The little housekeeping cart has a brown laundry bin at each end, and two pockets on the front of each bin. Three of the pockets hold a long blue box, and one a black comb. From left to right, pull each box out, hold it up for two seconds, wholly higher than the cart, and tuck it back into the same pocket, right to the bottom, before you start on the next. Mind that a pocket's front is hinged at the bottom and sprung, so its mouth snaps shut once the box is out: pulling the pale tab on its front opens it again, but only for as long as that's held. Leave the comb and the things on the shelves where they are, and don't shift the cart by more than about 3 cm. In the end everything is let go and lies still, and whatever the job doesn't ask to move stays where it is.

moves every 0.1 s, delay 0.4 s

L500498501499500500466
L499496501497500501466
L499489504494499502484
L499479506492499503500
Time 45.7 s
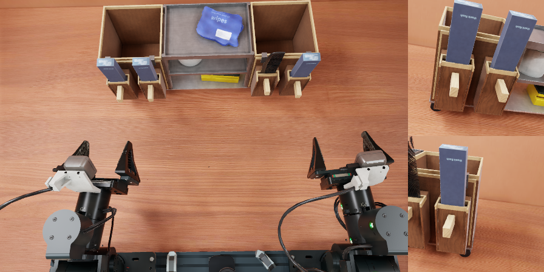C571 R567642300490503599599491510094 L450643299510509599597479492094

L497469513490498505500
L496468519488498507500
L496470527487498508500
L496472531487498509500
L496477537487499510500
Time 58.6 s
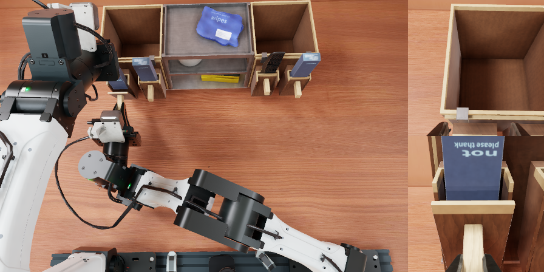C571 R449665329500503600600500500011 L449628343500563577600499502034

R505474490503499505500 L502530504499500500490
R510469483503498506500 L501521502
R518460482504498506500 L501514500
R521445486505498508500 L501512499
R524439493505498509500 L501512499
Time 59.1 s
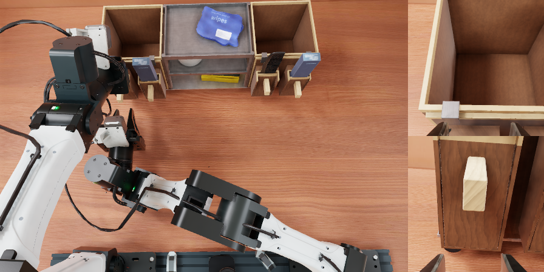C571 R450674327496507600600494504033 L450642345500560580600498502034

R527442498505497508500 L501512499
R526448503505497508500 L501512499
R524453506504497507500 L501512499
R518457512504499506500 L499505498499500501521
R512458515504500507500 L497499497499499501521
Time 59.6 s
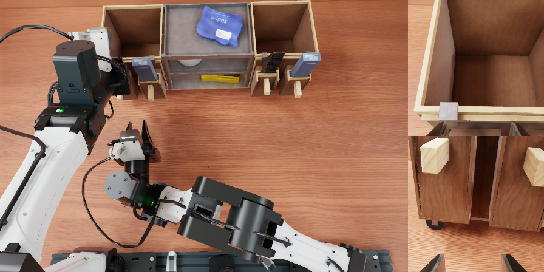C571 R459672319491506599599492509033 L450643345500559581600498502034

R505459512504501508500 L501498492498500500517
R503461509504501508500 L505498486497500499500
R503461508505502509500 L505487477
R503461508505502508500 L506476470
R504462508504503508500 L511461468504500500507
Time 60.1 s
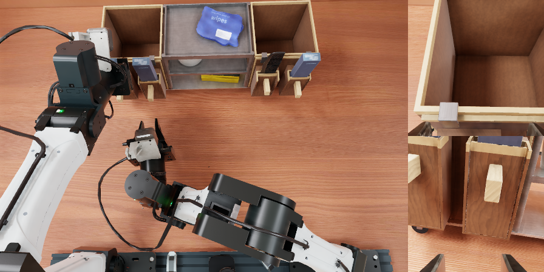C571 R466669319486507599599491515033 L450643344500560580600498502053

R504463508504503508500 L516451470507500500507
R504467507504503507500 L526460477506499500500
R502477505503502505500 L533468484505497499500
R501489503 L532485497503496500500
R500495501 L526497505502494500500
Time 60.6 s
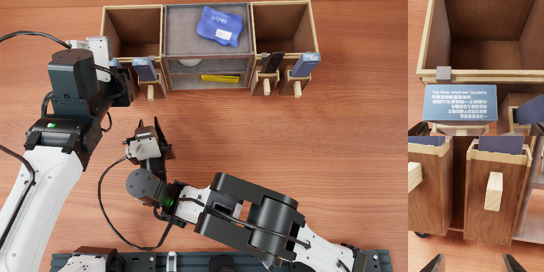C571 R466666320485505599599493515033 L453637335502562579600497499058

R499496501 L511502509502493501500
R499496501 L502502509502493501500
R499496501 L495496506503494501500
R499496501 L496495503502496501500
R499496501 L498496501501497501500
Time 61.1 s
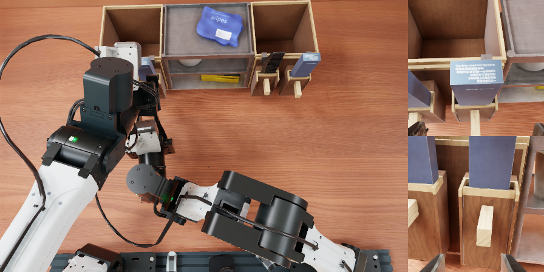C571 R466660321486502599599497514033 L468634331504561579600498497060

R500497501 L498496501
R500498500 L499496501
L499495500
L499495500
L499495501
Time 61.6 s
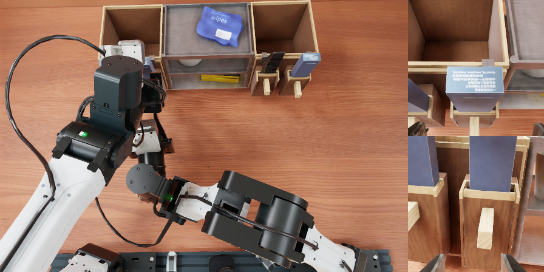C571 R466660321486502599599497514033 L467634332501560580600498500060

L500496501
L501496501
L501498500
hold
hold
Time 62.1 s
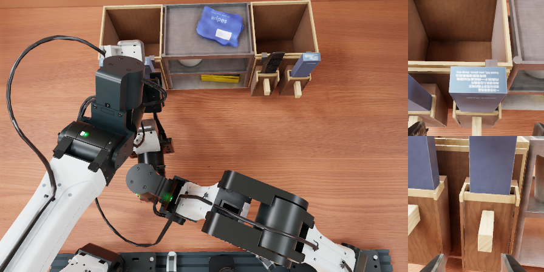C571 R466659321486502599599498514033 L467634332499559580600499502060

hold
L499506509
L498512518500501500500
L498520528
L498524532
L499519526
L501513517499501500500
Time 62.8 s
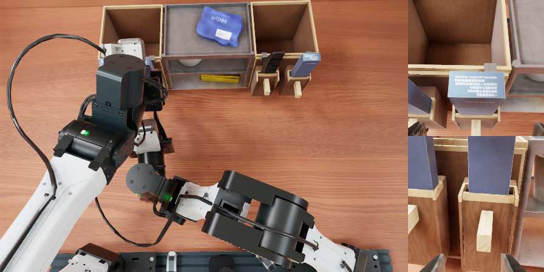C571 R466659321486502599599498514033 L467634333499559581600499502060

L500503510
L499498507
L499498504
L498498503
L498499503
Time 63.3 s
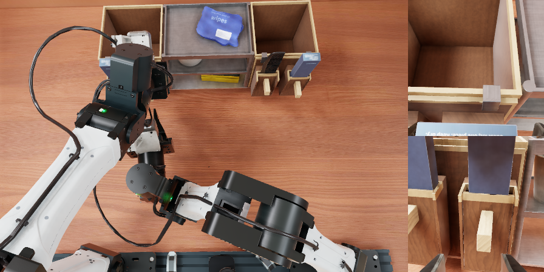C571 R466659321486502599599498514033 L468643343498561579600500503060

L498500502
R500500500 L499500502500501500460
R500499500 L500501501500502500460
L501501500500501500461
R500498499 L500501500500501500467
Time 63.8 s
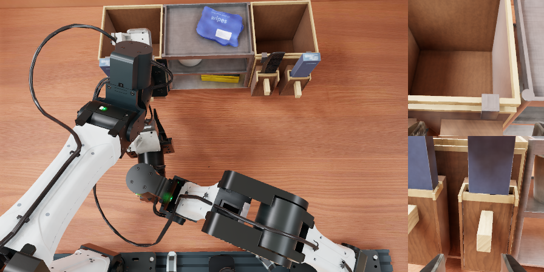C571 R466659321486502599599498514033 L468642344498560580600499503060

L499491496501500500467
L498482492501500500467
L502469490501501500490
L506457489502502499490
R500499498 L504443490504500498490
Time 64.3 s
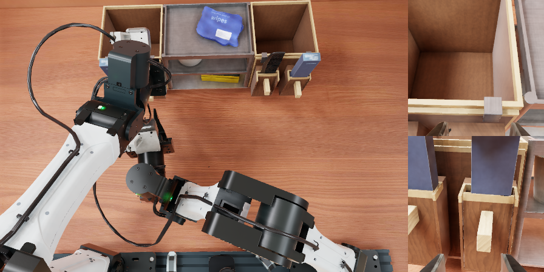C571 R466659321486502599599498514033 L467642344499560580600499503034

R500497496 L499439489505497498490
R500489495 L499434488505498498490
R501484495 L500432487504498498490
R501480497 L501438488502498499490
R500480499 L502446489501498500490
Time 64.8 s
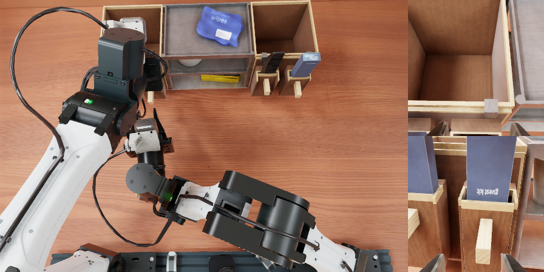C571 R466658321486501599599499514033 L467631342499561579600500502034

R500487501 L502458493502499500490
R499491503 L500469498502500500490
R498496502 L500485499
R497499501 L500494498
R498500501 L502500497
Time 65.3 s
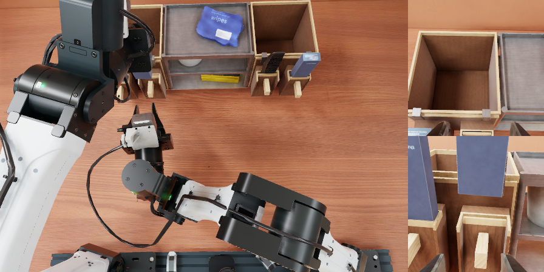C571 R467650321487501599599498513033 L467607338499560580600499502034

R498500501 L502502497
R498500501 L502501497
R498500501 L501501497
R498500501 L500500498
hold
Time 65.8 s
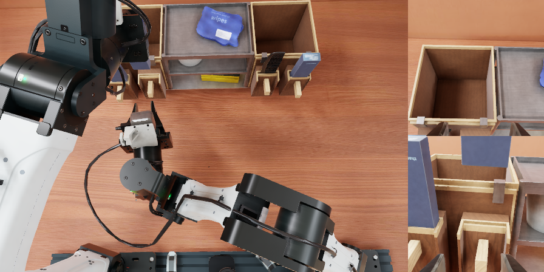C571 R467649321487501599599498513033 L467601338499559581600498502034

hold
hold
R501511506499502501500
R502522511499504501500
R502535522498506501500
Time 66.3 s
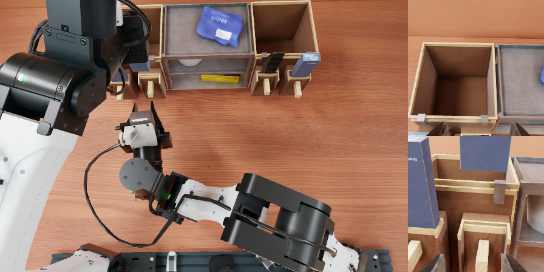C571 R467648321487502599599498513033 L467601338499560580600499502034

R503552531497508499500
R503554533496507498500
R502547532496506498500
R500528523498504499500
R500515516
R500514508
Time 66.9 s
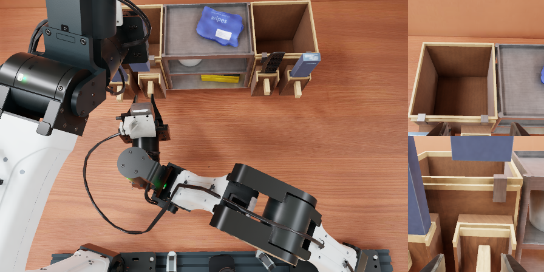C571 R466655331493502600600500507033 L467601338499560580600499502034

R500518504498500497500
R500520501498500497500
R500521501498500497500
R500520501498500497500
R500521501498500497500
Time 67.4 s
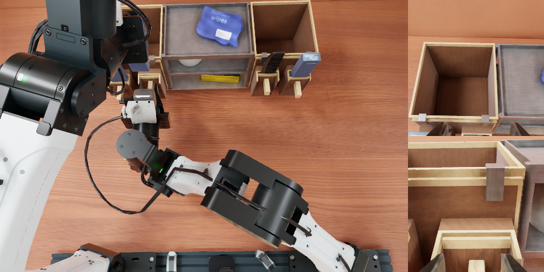C571 R466656337498502600600502502033 L466601338499560580600499502034

R500519500498500497476
R501514500498500498476 L500500500
R501506500499500500489 L500505498501500499490
R499504499 L500509496
R500502491 L501521497501499500490
R502501483500500501500 L503532498
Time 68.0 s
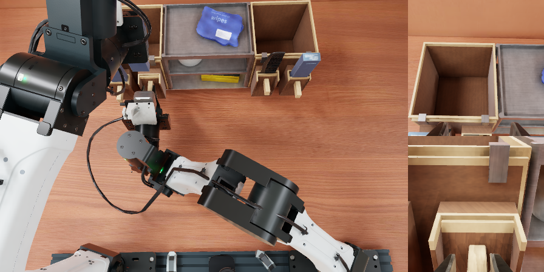C571 R467660337498503600600499502016 L466601337499560580600499502034

R503512476500500500500 L502540500
R504523471499500498500 L501542501497498500490
R502521475498501497500 L499534501497498499490
R500517482498501497500 L497527501497499499490
R500514487 L497517500
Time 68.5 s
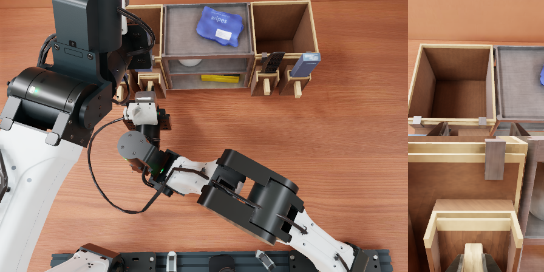C571 R467660337498503600600500502011 L468605337499557582600499502034

R500514487 L497513499
R500514488 L498511499
R500514488 L498510499
R500514488 L499510499
R500514488 L499510499
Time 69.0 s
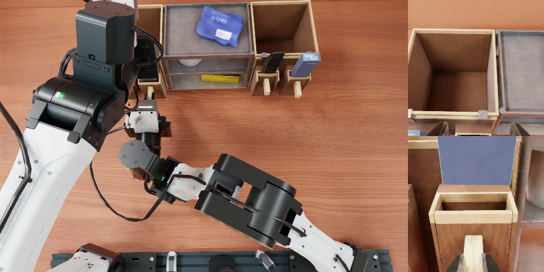C571 R467662334498502600600501502011 L468614338499559581600499502034

R500513488 L499508499
R500512490 L499505499
R500509495
R501503501
R501501502
R501501502
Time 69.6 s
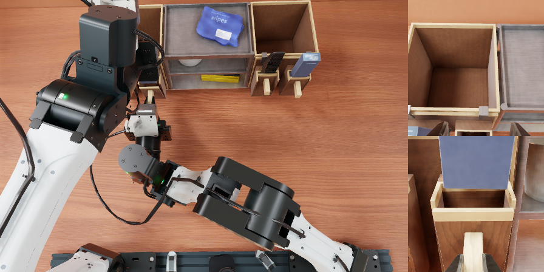C571 R467664331499503600600500501011 L468616338499560580600500502034

R501501503
R500501503
R500500503
R500500503
R500500503
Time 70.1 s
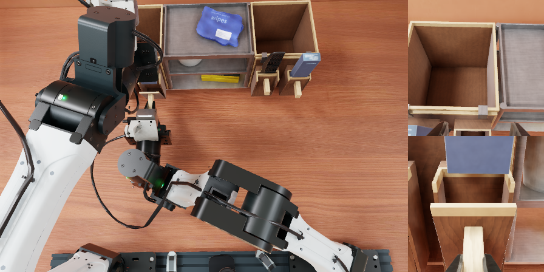C571 R467665330499504600600500501011 L468617338499560580600498502034

R500500502
hold
L501510504497500502490
L502522508494500503490
L503530510492500503490
L504535512491500504490
L500531507499501501490
L495526503506500499490
R499500501500499500523 L495538501503501500490
R499500501500499500523 L498543504499501501490
R502487497502500503512 L500545506496501502490
R506470493503501506500 L500545508496501502490
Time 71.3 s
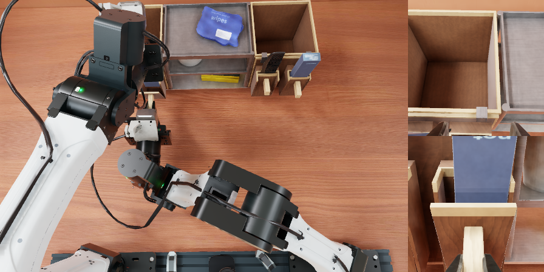C571 R467665330499504600600500501011 L468626342498561579600499503034

R517465485502502505500 L500537506497501502490
R525456479501502505500 L500528504497501502490
R537442484499501506500 L499518503497501503490
R547436492497500507500 L500514502497501503490
R555435502496501509526 L500513502497501503490
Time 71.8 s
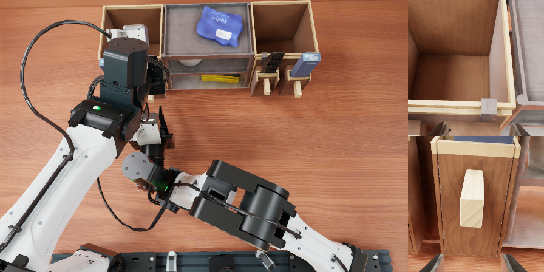C571 R469671328496507600600494504034 L468640343500559581600497503034

R560437511495502510526 L499513502497501503490
R562445515494502509512 L500513501497501503490
R561450515493502509500 L500513501497501503490
R560455513492501509500 L499506500498501502521
R560457512492501509500 L499498499499500502521
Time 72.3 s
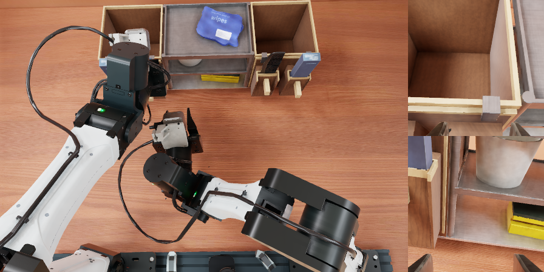C571 R490658323496519598599487506059 L468642344500559581600497503034

R558450512493500509500 L501496491498500501517
R555443513495499509500 L504491484498499500500
R555443509495499510500 L504480476
R554442506496499510500 L503468471503499499500
R553441503497498511500 L502461469505499498500
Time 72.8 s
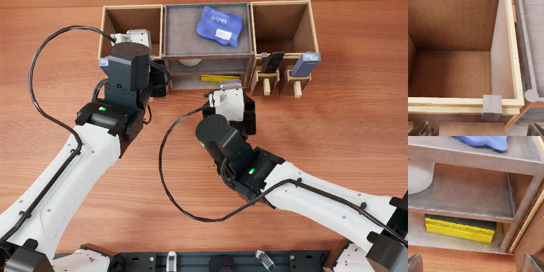C571 R519648329501539592599487504059 L467645344499561579600499502053

R552441501499497511500 L500461470505499499500
R542455507499496509500 L499469476505498499500
R531470513500496507500 L499474483505498499500
R514483514502496505500 L500482489504498499500
R504491514503496503500 L500488492
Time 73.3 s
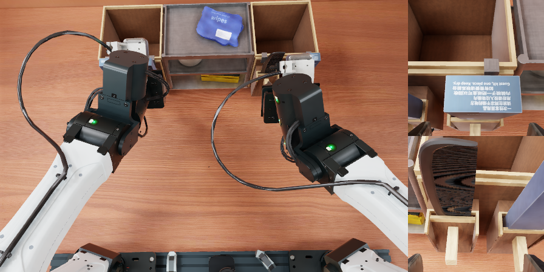C571 R544640329503557582600493501059 L467639334499563578600500501053

R499486511505497501500 L501491494
R501481508507499500500 L501492494
R502477507508500500500 L501492494
R504477506508501499500 L502491494
R504477506507501499500 L501492496
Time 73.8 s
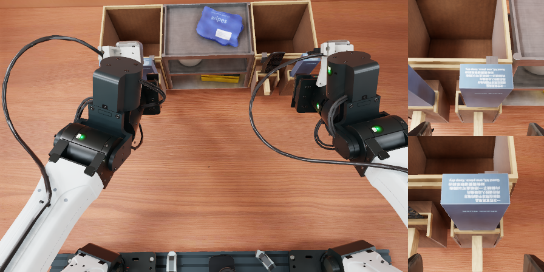C571 R555640332497565576600502503059 L467633330499560580600500502053

R505477506507502499500 L500495498
R504478505507502499500 L500498500
R503480505506501500500
R503484502505501500500
R503489501503501499500
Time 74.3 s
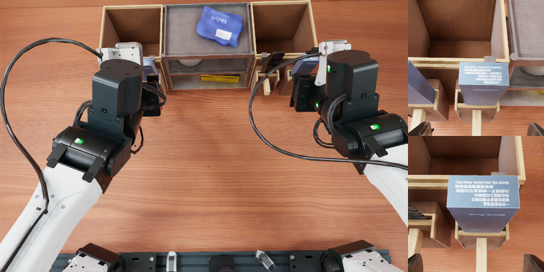C571 R554640332496564576600502504059 L467631329499559581600499502053

R502495500
R502499500
hold
hold
hold
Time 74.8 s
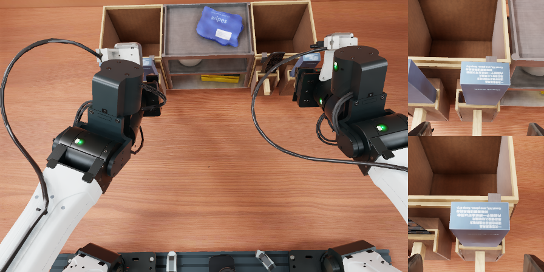C571 R555634334496560580600502504059 L467631329498559581600499503053

hold
hold
R501505509501501499500
R503509518502502498500
R503517528502502497500
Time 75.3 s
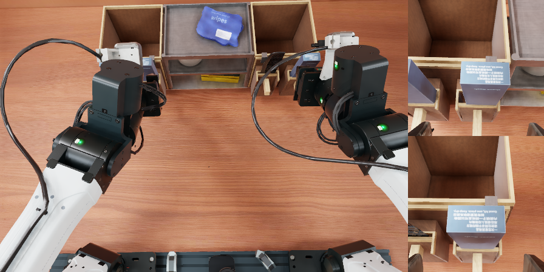C571 R555634334496560580600501503059 L467631329498559581600499503053

R503528532499502497500
R500526525498500498500
R498520518498499500500
R498510510
R498506507
R497505504 L506500500500501500481
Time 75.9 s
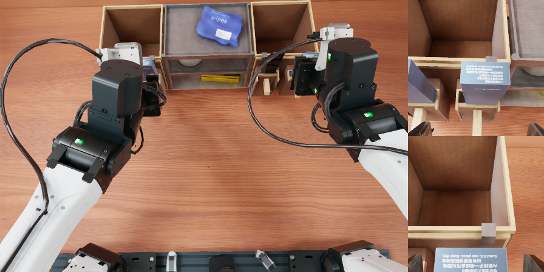C571 R556639343499557582600499501059 L467631329498559581600499503053

R497505504 L511501500501501501481
R497506504 L526504500504501502491
R497506504 L536507501506499503500
R497506503498499501460 L549512500508498503500
R498503501499499500460 L554517498509497504500
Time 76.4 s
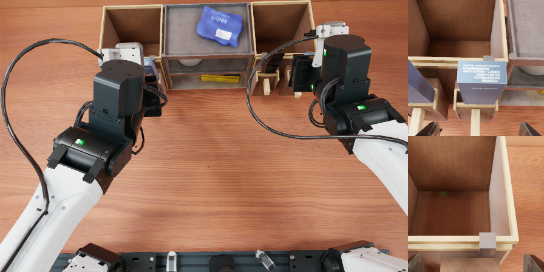C571 R556640345500557582600499501059 L469631328500559581600499501035

R498501501500499501462 L558517495511496503500
R498501500500499500467 L557517493512496503500
R499492496500499501467 L557516492514495503500
R499483492500499501467 L556514493514495502500
R498470490501499500490 L556513493514495502500
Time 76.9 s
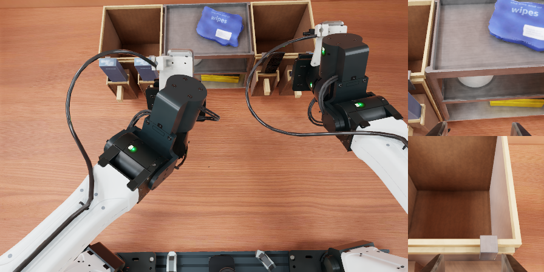C571 R556641346500557582600499501034 L492630328506548588600500493035

R497457489503500499490 L557508495515496500500
R497444489504501500490 L557508496515496500500
R499440488504502502490 L556513496514496502500
R498437487504502502490 L552521499512496504500
R499434485504502502490 L548526502512496505500
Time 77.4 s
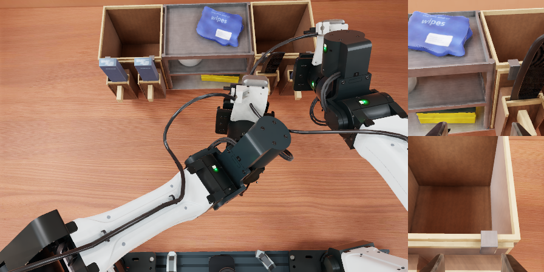C571 R556637344499560580600499502034 L526634324511526596599497489035

R498439486502502501490 L537529505510496506500
R498445487501502500490 L528530506507496507500
R499456492503501500490 L516524505505496508500
R501467498503501499490 L510517505503497506500
R502486499 L504512503502498505500
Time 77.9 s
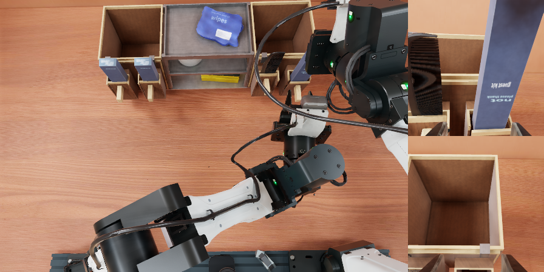C571 R555614340498560580600500502034 L551639323512506599599492489035

R502496500 L501510502501498504500
R501502498 L500510501500499504500
R501502498 L500510501500499503500
R501501498 L501510501
R502501498 L500510501
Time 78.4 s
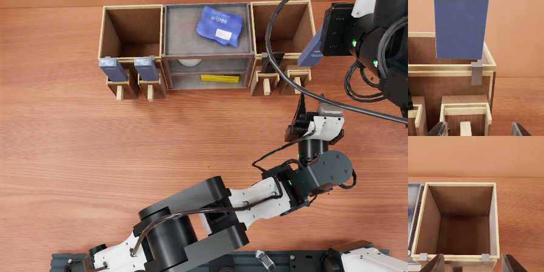C571 R555600339497557582600501503034 L556643324509501600600496491035

R502500499 L500509501
R502500499 L500505500
L500502500
hold
hold
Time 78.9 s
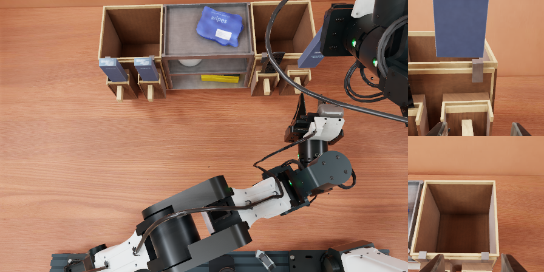C571 R555601339498558581600500502034 L556645324508501600600499492035

hold
hold
hold
hold
L498509506499498499500
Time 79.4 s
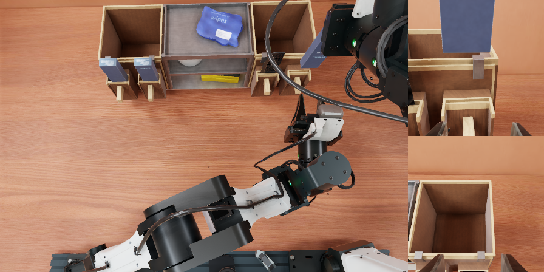C571 R556601339499558581600499501034 L556646324508501600600499492035

L496517512499497498500
L495532522497495499500
L495542529496493499500
L494537536496493499500
L494529538497494498500
L495513529499495497500
L498502519500497497500
L499499511
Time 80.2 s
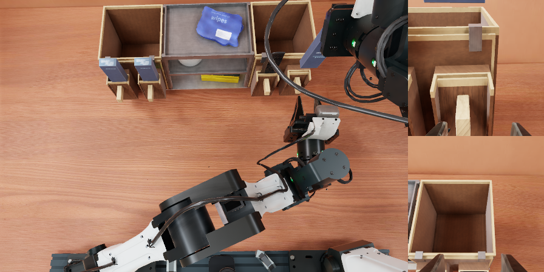C571 R555601339499558581600499501034 L558656329505504600600501495035

L498499507
L496502506
L496503506
L496503506
L496503506
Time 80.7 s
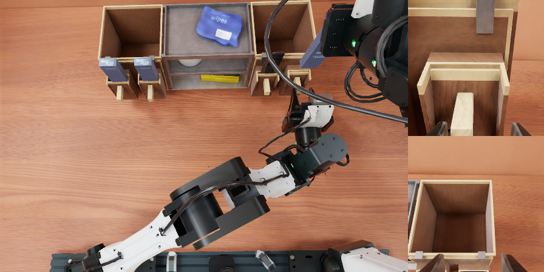C571 R555601339499558581600499501034 L557661337500505600600499500035

L496502506499499499474
R500501500 L497501505499500499474
R500505498501499501490 L500500502500501499489
R501510497 L505500500500503499500
R501522498 L504498492500503498500
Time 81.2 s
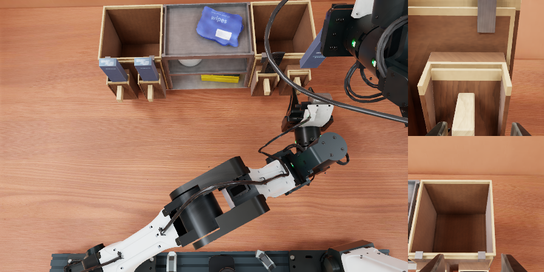C571 R555601339499558581600499501034 L557661337499505600600500501028

R502531500 L502497484501502498500
R501537502 L502501477501502498500
R501538502 L500506473
R501530501 L502511475
R501523500 L503516479498501502500
